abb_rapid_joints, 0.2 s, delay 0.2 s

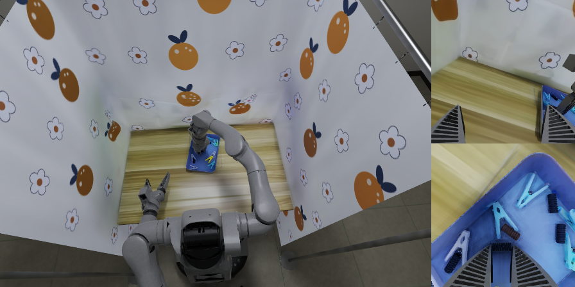R joints 22 2 -117 -43 130 -69 -18, 550 12 21, 6 3 -100, 58 -82 1, 27. L joints 142 -16 -10 -167 -17 32 -12, 345 253 153, 92 -3 -40, 11 -95 31, 119. Camera -146 -44 1385, 48 -3 -88, -8 -100 -1
T_ROB_R: MoveAbsJ [22.2,2.4,-117.4,-42.9,130.3,-68.8,-18.1], vmax, fine, tool0;
T_ROB_R: g_MoveTo 27.3;
T_ROB_L: MoveAbsJ [141.9,-16.2,-10.0,-166.6,-16.9,31.8,-12.2], vmax, fine, tool0;
T_ROB_L: g_MoveTo 119.0;

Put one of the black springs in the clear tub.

T_ROB_R: MoveAbsJ [25.7,-1.3,-116.3,-49.3,136.4,-68.6,-24.5], vmax, fine, tool0;
T_ROB_R: g_MoveTo 23.0;
